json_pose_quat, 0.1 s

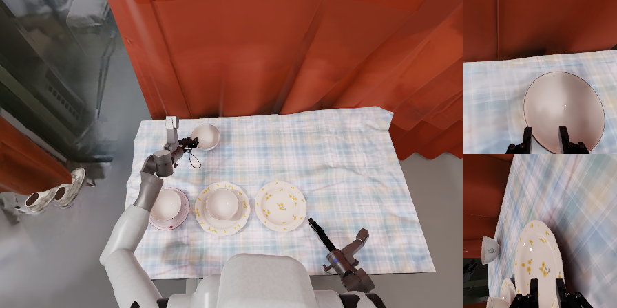R 282 -271 75, 86 34 -38, -27 -35 -90, 20. L 648 206 108, 72 -33 -61, -21 -94 26, 31. Camera 59 51 1141, 45 -1 -90, -2 -100 0
{"right": {"position": [0.282, -0.271, 0.075], "rotation": [0.422, -0.737, 0.386, -0.360], "gripper": 0.020}, "left": {"position": [0.648, 0.206, 0.108], "rotation": [0.164, 0.897, -0.040, 0.408], "gripper": 0.031}}

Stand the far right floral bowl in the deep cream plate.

{"right": {"rotation": [0.422, -0.737, 0.387, -0.360]}, "left": {"position": [0.668, 0.211, 0.108], "rotation": [0.159, 0.894, -0.021, 0.419], "gripper": 0.032}}
